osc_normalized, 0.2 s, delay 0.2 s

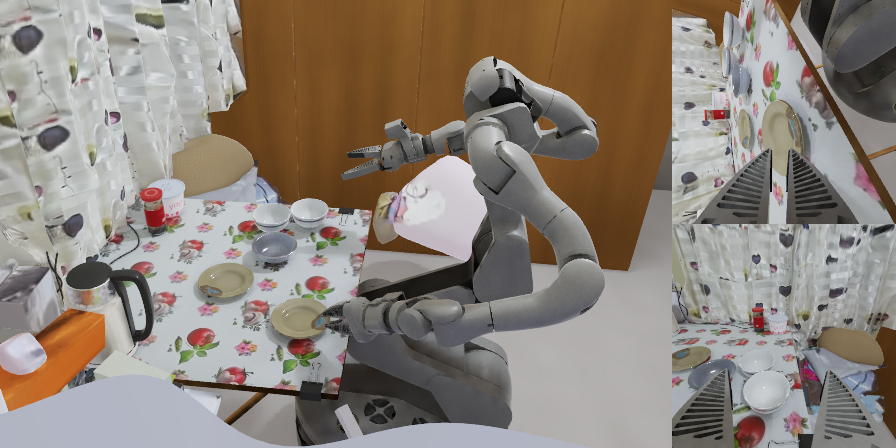R 357 -262 208, 93 -1 -35, -1 -100 0, 119. L 340 276 75, 68 -49 -54, -44 32 -84, 20. Camera 147 1563 1251, 11 -82 -56, -99 -13 0

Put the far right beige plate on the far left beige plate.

[0.000, 0.000, 0.000, 0.000, 0.000, 0.000, -0.98, 0.153, -0.076, -0.013, -0.001, -0.008, -0.010, 0.64]
